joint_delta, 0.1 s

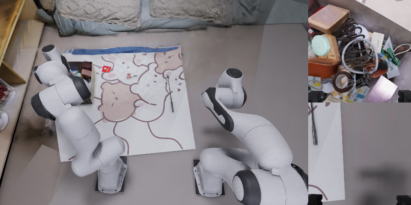R joints 1 -39 0 -159 -1 119 45, 322 -302 310, -2 -2 -100, 3 -100 2, 78. L joints 33 23 -1 -107 0 131 131, 538 645 207, 0 0 -100, -81 -59 0, 78. Camera -174 48 1219, 47 0 -88, 3 -100 1

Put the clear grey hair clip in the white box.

L500450500508499436501500
